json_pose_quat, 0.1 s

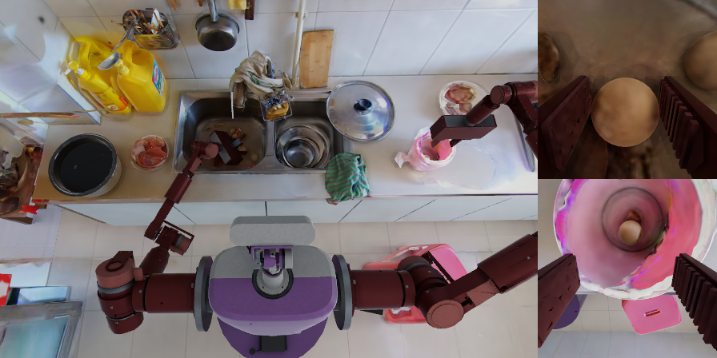R 482 -615 185, -1 1 -100, 0 -100 -1, 58. L 635 133 -171, 30 -54 -79, -87 -49 0, 40. Camera 12 2 1221, 32 0 -95, -2 -100 -1
{"right": {"position": [0.482, -0.615, 0.185], "rotation": [0.003, -1.000, -0.001, 0.006], "gripper": 0.058}, "left": {"position": [0.635, 0.133, -0.171], "rotation": [0.166, 0.817, -0.476, 0.282], "gripper": 0.040}}

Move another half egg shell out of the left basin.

{"right": {"position": [0.480, -0.614, 0.183], "rotation": [0.003, -1.000, -0.001, 0.008]}, "left": {"gripper": 0.045}}
